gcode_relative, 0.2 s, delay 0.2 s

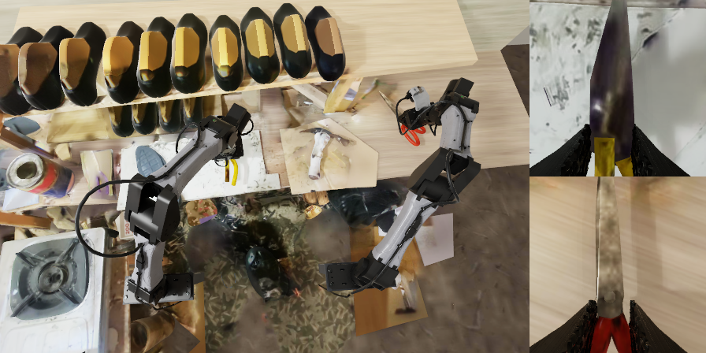R 522 -552 23, 43 17 -89, 33 -94 -2, 27. L 413 87 46, 19 9 -98, 10 -99 -7, 31. Camera 67 -20 878, 30 -2 -96, -6 -100 0

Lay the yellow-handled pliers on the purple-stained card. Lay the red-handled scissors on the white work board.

T1 G91 G1 X-1.7 Y-0.5 Z-31.5 A0.7 B2.4 C-0.1 S0.0
T2 G91 G1 X-5.0 Y3.8 Z-27.4 A2.7 B2.2 C0.4 S0.0
